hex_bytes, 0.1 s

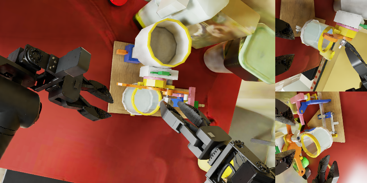R 351 661 -21, -28 75 60, -93 -37 4, 60. L 218 760 -34, 85 35 -40, -25 -40 -88, 35. Camera 868, 37 93 1, 93 -37 0

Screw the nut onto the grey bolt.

7FA80F80784B80B7D569B8008008008008008009ED
